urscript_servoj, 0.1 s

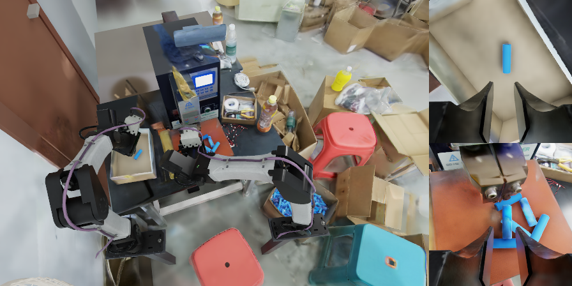R joints 68 110 81 -24 66 41, 295 46 162, 94 -10 -33, -6 -99 15, 28. L joints 6 90 60 -30 11 35, 357 327 90, 50 -13 -85, -48 -86 -15, 26. Camera -150 12 887, 53 -4 -85, -10 -100 -2
servoj([1.1893, 1.9119, 1.4165, -0.4240, 1.1472, 0.7172]) # right
rq_move(172) # right
servoj([0.1048, 1.5674, 1.0457, -0.5314, 0.1836, 0.6093]) # left
rq_move(178) # left

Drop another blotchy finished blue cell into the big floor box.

servoj([1.1861, 1.9082, 1.4008, -0.4124, 1.1442, 0.7033]) # right
servoj([0.1031, 1.5217, 1.0939, -0.6220, 0.1760, 0.6119]) # left
